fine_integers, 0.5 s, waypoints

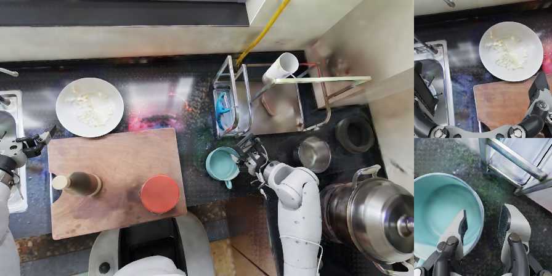R 330 -339 71, 54 35 -76, 51 -86 -3, 41. L 457 237 221, 82 -13 -56, -15 -99 1, 121. Camera 279 -41 847, 14 -24 -96, -16 -96 22
32954,-33911,7128,-26715,-7260,-9669,4073,45698,23734,22137,26987,-1975,14334,12060

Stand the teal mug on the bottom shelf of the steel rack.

33101,-33558,5297,-26685,-7203,-9623,0,45698,23734,22137,26987,-1975,14334,12060
